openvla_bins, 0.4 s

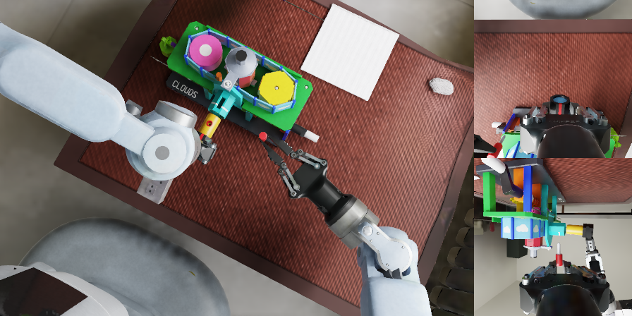R 53 -34 946, -72 -69 9, -70 72 -6, 13. L -72 -31 1010, 12 -5 99, -89 -46 8, 38. Camera 1118, 0 -15 -99

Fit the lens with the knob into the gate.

128 128 128 128 128 128 0 130 124 129 132 132 129 0
